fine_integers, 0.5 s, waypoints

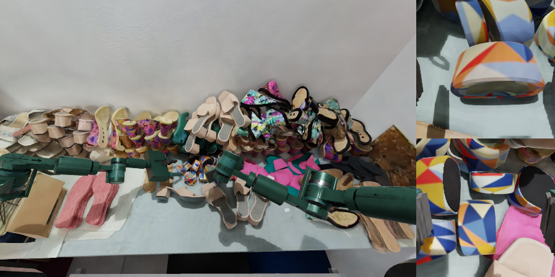R 490 -89 103, 60 -15 -79, 24 -91 35, 64. L 517 165 44, 29 -66 -69, -92 -38 -2, 76. Base. Camera 60 -1 837, 64 0 -77, 0 -100 0
48992,-8881,10328,26926,4928,8584,6395,51720,16547,4446,21158,-14303,9310,7625,0,0,0

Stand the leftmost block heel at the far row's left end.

49016,-8891,10352,26925,4920,8589,6329,51914,15920,3189,21145,-14323,9292,7125,-2,-1,3
